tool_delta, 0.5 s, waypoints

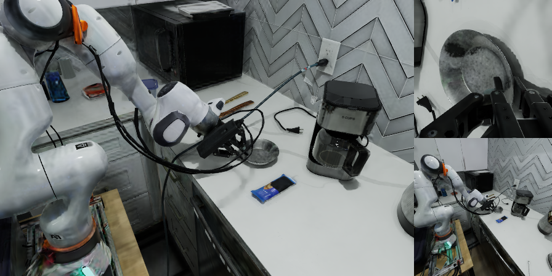R 107 578 716, 66 74 8, -74 67 -8, 18. Camera 602, -1 58 81, 100 2 0

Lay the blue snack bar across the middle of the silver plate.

R539483451482511527526
